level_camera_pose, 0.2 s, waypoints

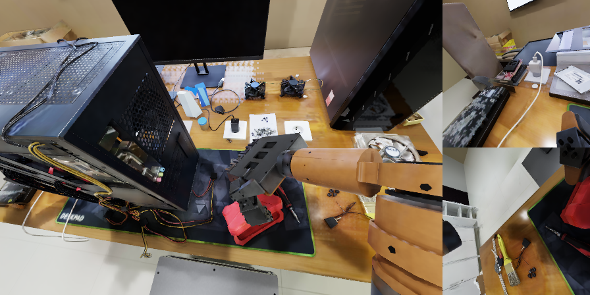R 52 422 86, 31 75 -58, -4 -60 -80, 78, tips -93 -67 155, -130 -156 150, -100 -169 150, -37 -90 42, -19 -109 35. L -562 386 299, -41 70 59, 61 -27 75, 97, tips -95 63 157, -137 165 150, -113 186 147, -37 90 43, -19 109 34. Camera 499, -11 84 53, 99 12 0
R513606271531575442496440420078t500500500i500500500m500500500r500500500l500500500 L359597325459570559561473575097t500500500i500500500m500500500r500500500l500500500

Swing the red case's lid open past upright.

R512604273532573439495437422107t499505504i487485499m480476494 L359597325458569559561473575096t500501499i499501500r499500499
